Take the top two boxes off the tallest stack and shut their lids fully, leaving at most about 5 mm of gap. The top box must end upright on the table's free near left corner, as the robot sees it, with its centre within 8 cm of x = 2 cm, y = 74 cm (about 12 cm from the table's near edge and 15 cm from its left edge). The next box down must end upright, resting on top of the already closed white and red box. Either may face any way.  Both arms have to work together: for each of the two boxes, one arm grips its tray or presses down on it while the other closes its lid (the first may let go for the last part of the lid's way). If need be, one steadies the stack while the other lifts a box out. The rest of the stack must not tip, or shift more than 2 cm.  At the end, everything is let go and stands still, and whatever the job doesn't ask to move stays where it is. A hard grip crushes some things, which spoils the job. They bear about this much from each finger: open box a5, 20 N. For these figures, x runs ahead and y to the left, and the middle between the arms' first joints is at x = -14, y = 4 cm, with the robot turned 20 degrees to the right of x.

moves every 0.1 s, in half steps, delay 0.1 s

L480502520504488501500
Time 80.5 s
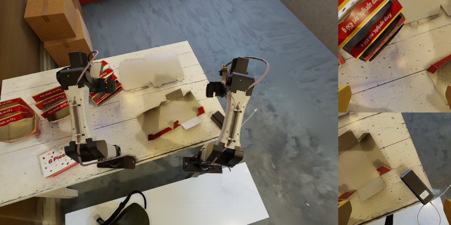C562 R566673364503590544600499495094 L427672373500588548600500500094

L458504540509476503500
L438508558511464504500
L428518557509456503500
L440520542504462501500
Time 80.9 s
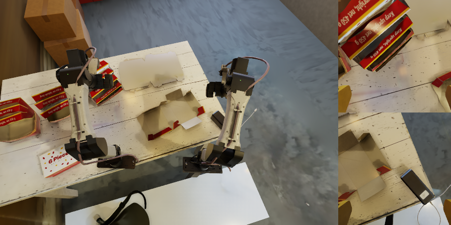C562 R566673364503590544600499495094 L420671382492583555599502511094

L439520539504460499500
L433516548508458501500
L440516542508462501500
L438520541506460502500
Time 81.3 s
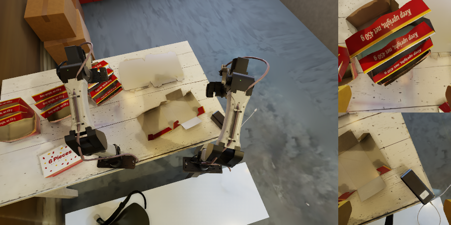C562 R566673364503590544600499495094 L412672390482580557596502528094

L432516546508458503500
L436514541508462503500
L433514544508462503500
L431506549509462503500
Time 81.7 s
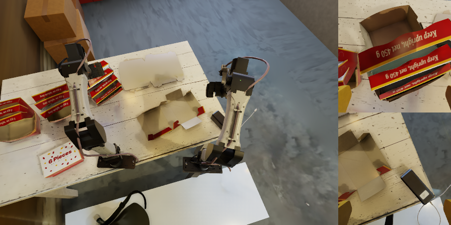C562 R566673364503590544600499495094 L404676398472578556590502543094

L426504556511460504500
L423504559511462504500
L425504554509466503500
L431502549508472503500
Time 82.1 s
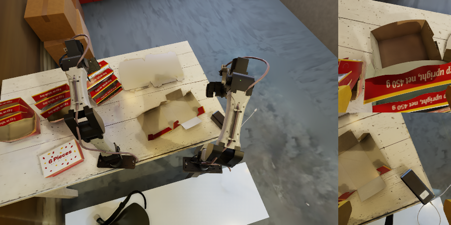C562 R566673364503590544600499495094 L394680407463577552582501557094

L440500542508476503500
L457492529508482503500
L464490523507484505500
L464490523507486505500
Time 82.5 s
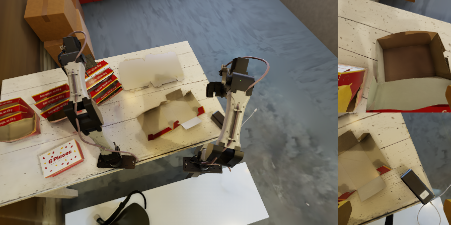C562 R566673364503590544600499495094 L388682413459576550578501563094

L464494523505486504500
L465498521506488502500
L468496518506488502500
L469492516505490504500
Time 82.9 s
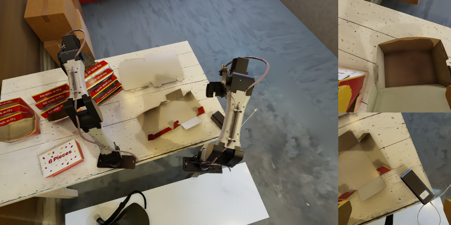C562 R566673364503590544600499495094 L385683415457576549576501565094

L470492517505490504500
L470494517505490504500
L473494516503490503500
L477492511504490501500
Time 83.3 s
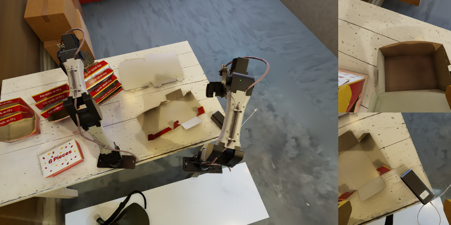C562 R566673364503590544600499495094 L383683418456576548575501566094

L479492505504492501500
L482492502503492503500
L482492502503494503500
L484492503503494503500
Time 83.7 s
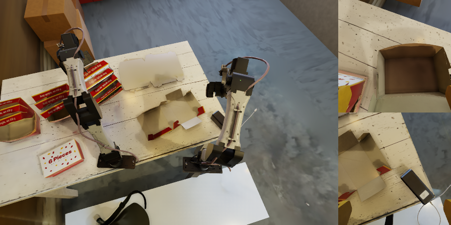C562 R566673364503590544600499495094 L382683418455575548574501567094

L484492503503494503500
L487494502504494501500
L489496500
L495498502
hold
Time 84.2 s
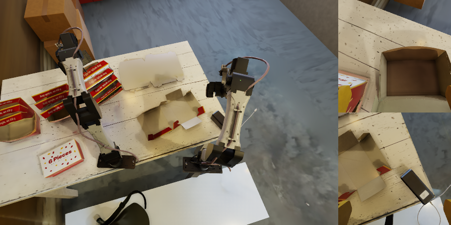C562 R566673364503590544600499495094 L381682418454575548572500569094

hold
hold
hold
L480520508498502489460
L460540517495504479460
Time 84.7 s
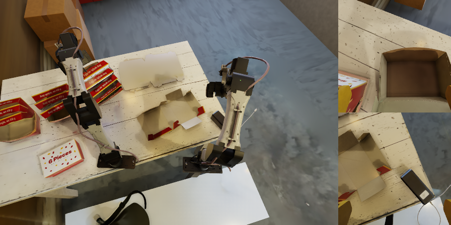C562 R566673364503590544600499495094 L380682419454574548572500570072

L463546514494506476460
L467560516493510472477
L473558520495514468490
L470556525497514467500
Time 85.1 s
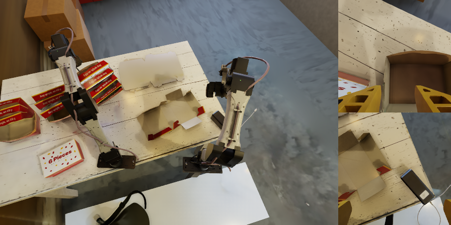C562 R566673364503590544600499495094 L370690421463581545570493571032

L471570521494514470500
L480578518491514473500
L488582515489514477500
L498554512494512483500
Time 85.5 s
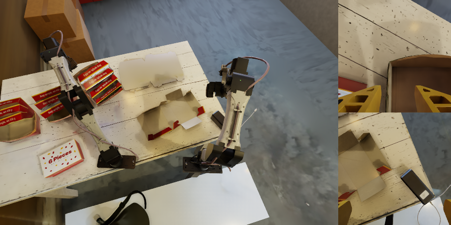C562 R566673364503590544600499495094 L362703423474588540569488571032

L502550505494512487500
L506544502495510490500
L506548500493510491500
L507552498491508490500
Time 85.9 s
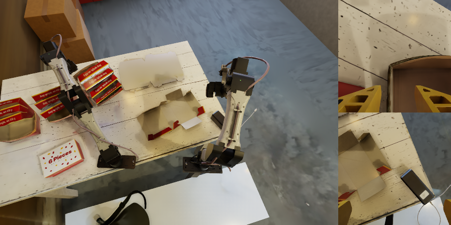C562 R566673364503590544600499495094 L361708424478590539570486570032

L508558496489508490500
L510550495491508490500
L511540493493508491500
L511536493495506492500
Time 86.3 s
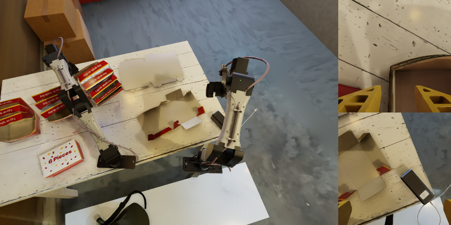C562 R566673364503590544600499495094 L361714424480591536570487570032

L511534493495506492500
L514538492493506491500
L514538492493506491500
L515544493493506491500
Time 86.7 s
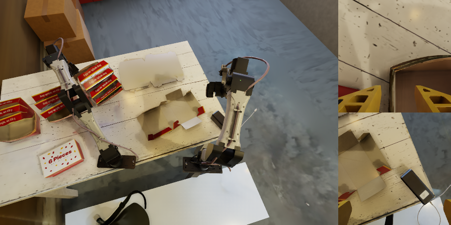C562 R566673364503590544600499495094 L361715424481591536570487571032

L515544493493506491500
L516538491493506491500
L515528493495506492500
L515526493494506493500
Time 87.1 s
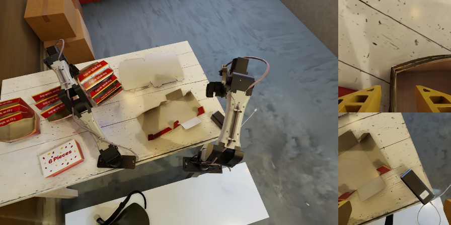C562 R566673364503590544600499495094 L361718424481592535570488571032

L515526493494506493500
L515526493494506493500
L512516496496506494500
L509508499499506496500
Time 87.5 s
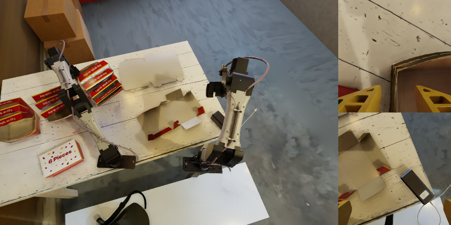C562 R566673364503590544600499495094 L362720424483593533570488570032

L506506500
L505506498
hold
hold
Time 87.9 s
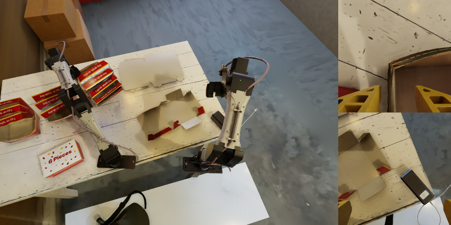C562 R566673364503590544600499495094 L363721423485593533571487569032

L497496501
L497496501
L497496501
L497496501
L497496501
L497496501
L497496501
L496496499499500502488
L493496495499500502488
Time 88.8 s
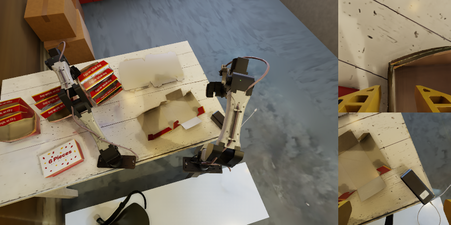C562 R566673364503590544600499495094 L363721423486593533572487569026

L492496497499500502484
L494496498499500502489
L496496499501500503491
hold
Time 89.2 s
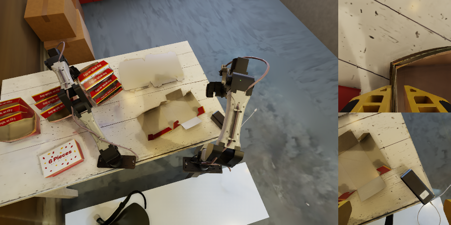C562 R566673364503590544600499495094 L362721423486593533572487569006

hold
L499500496
hold
hold
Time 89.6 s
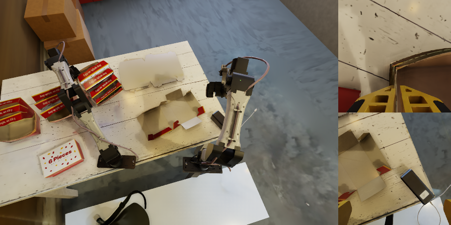C562 R566673364503590544600499495094 L362721423485593534572487568003

L501498496
L501498496
L501498496
L501498496
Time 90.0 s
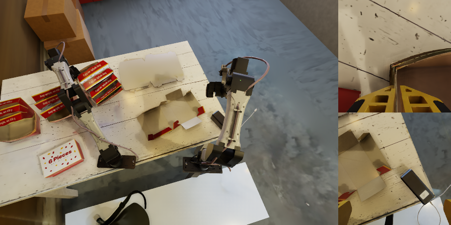C562 R566673364503590544600499495094 L362721423485593534572487568003

L501498496
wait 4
L500496500
L498494499500498500500
L497490503
L493484506
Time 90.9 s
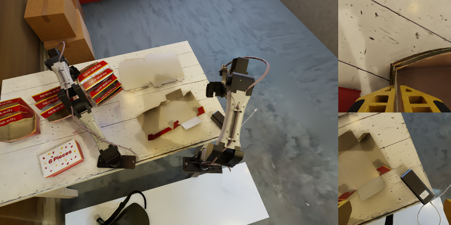C562 R566673364503590544600499495094 L362721423485593533572487568003

L492478510506498502500
L487476519509498503500
L487484519509498503500
L487484519509498503500
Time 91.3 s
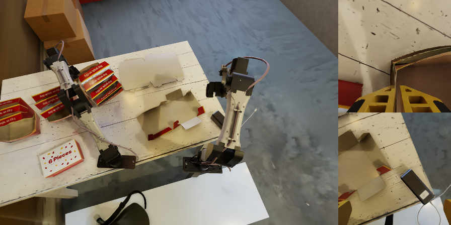C562 R566673364503590544600499495094 L363719422486594532572487569002

L488492517508498503500
L488492517508498503500
L488492517508498503500
L488492517508498503500
L490496516506498502500
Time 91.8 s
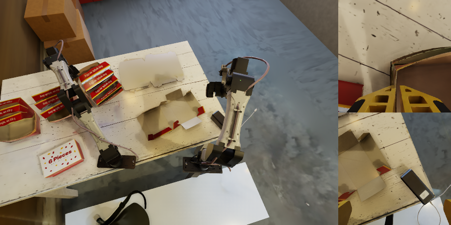C562 R566673364503590544600499495094 L362717422485593534572487569002

L494504511
L500512506
L503514503
L503508503
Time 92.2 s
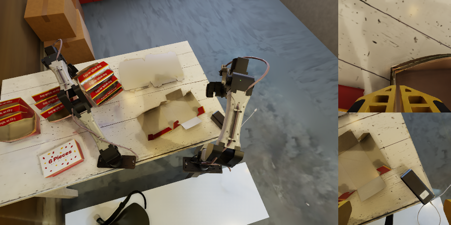C562 R566673364503590544600499495094 L361717423484592535571487569002

L503502503
hold
L504498501
L504498501
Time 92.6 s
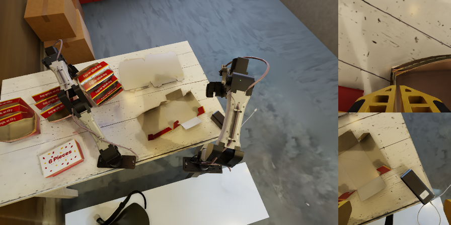C562 R566673364503590544600499495094 L361718424484592535571486569002

hold
hold
hold
L502498501500502500518
L502498501500502500518
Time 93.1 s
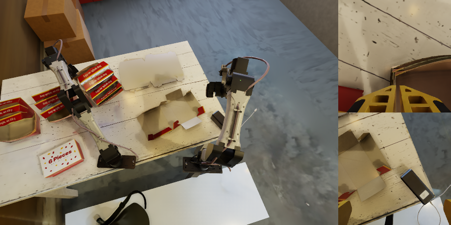C562 R566673364503590544600499495094 L361718424484592535571486569011

L503500499500500500509
L501504498
L501504496
L501504496
L501504496
L501504496
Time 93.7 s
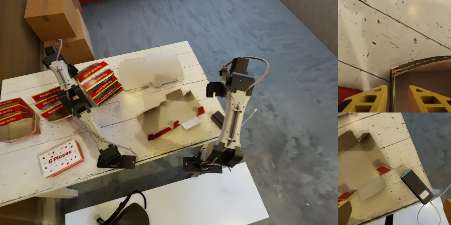C562 R566673364503590544600499495094 L361718424484592535571486569020

hold
hold
L500494500
L500492500
